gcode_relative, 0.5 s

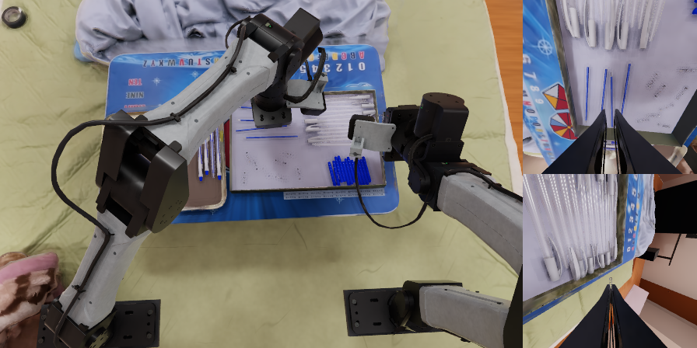R 363 -281 59, 75 2 -66, 66 1 75, 4. L 376 -46 52, 6 -4 -100, -100 -7 -6, 13. Camera 51 3 715, 30 -4 -95, -5 -100 3

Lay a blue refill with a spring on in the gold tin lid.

T1 G91 G1 X0.1 Y-0.4 Z-0.3 A0.0 B0.1 C-0.1 S2.2
T2 G91 G1 X-0.2 Y-0.4 Z1.0 A0.0 B0.0 C0.0 S13.3
